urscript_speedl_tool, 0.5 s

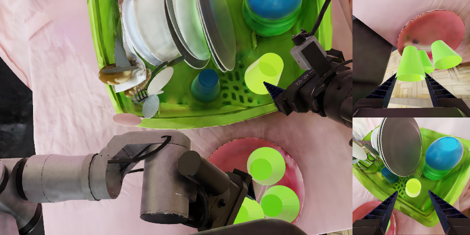R 208 803 244, -46 72 53, 75 -1 66, 84. L 127 835 -37, 47 85 -22, 43 0 90, 76. Camera 974, 0 98 18, 100 0 0

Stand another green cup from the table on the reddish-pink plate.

speedl(in_tool([-0.013, 0.003, 0.054, 0.00, 0.02, 0.00]), a=5) # right
rq_move(49) # right
speedl(in_tool([0.023, 0.006, 0.038, -0.01, -0.01, 0.01]), a=5) # left
rq_move(167) # left
